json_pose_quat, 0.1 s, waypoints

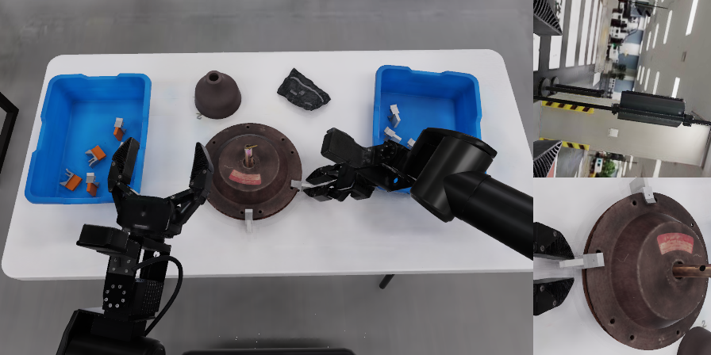R 462 -101 36, 15 56 -82, 96 -27 0, 21. L 448 152 315, 98 -15 13, -16 -97 15, 104. Camera 147 5 864, 38 -1 -93, -1 -100 0
{"right": {"position": [0.462, -0.101, 0.036], "rotation": [0.184, -0.760, -0.576, -0.240], "gripper": 0.021}, "left": {"position": [0.448, 0.152, 0.315], "rotation": [0.113, 0.661, 0.003, 0.742], "gripper": 0.104}}

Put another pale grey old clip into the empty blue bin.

{"right": {"position": [0.472, -0.105, 0.036], "rotation": [0.187, -0.746, -0.594, -0.235], "gripper": 0.000}}
